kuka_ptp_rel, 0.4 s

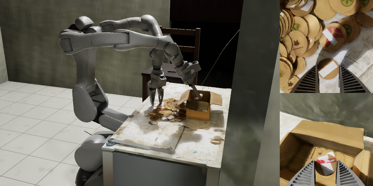R joints 15 0 -113 -52 142 -40 -29, 681 144 129, 44 29 -85, 43 -90 -9, 50. L joints -22 50 123 -112 -125 64 30, 400 197 15, 0 0 -100, -70 -71 -1, 50. Camera 959 -1667 796, -32 88 -34, 94 34 0

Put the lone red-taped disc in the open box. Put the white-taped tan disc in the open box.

R: PTP_REL {A1 -6.56, A2 4.48, A3 -0.74, A4 8.81, A5 -6.15, A6 0.68, A7 4.92}
R: GRIP(47.6)
L: GRIP(45.9)
